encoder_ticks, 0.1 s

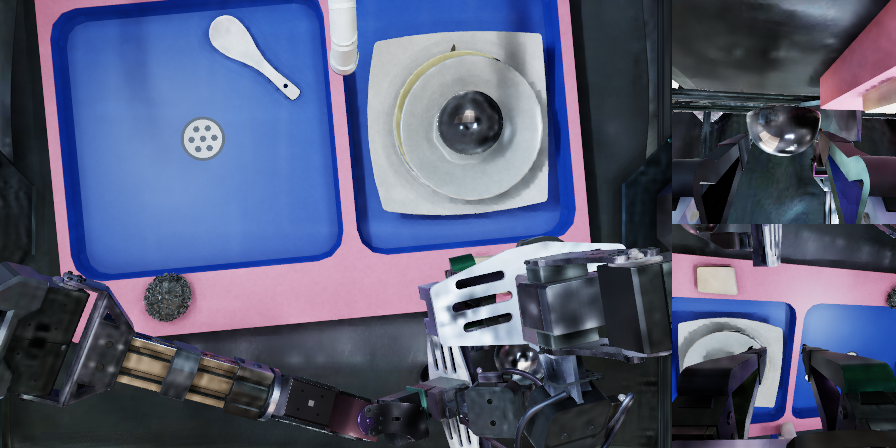R joints 8 -9 -3 0 89 -91, -52 -121 291, -4 20 -98, -17 96 20, 26. L joints -21 47 -24 70 29 -85, -166 -216 92, 15 -87 -48, 98 18 -1, 53. Camera -2 0 859, -1 -1 -100, 0 -100 1
2144,1944,2016,2049,3059,1008,26,1808,2579,1771,2848,2376,1079,53

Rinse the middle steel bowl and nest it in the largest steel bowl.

2144,1944,2016,2049,3059,1008,27,1807,2506,1895,3103,2395,842,47
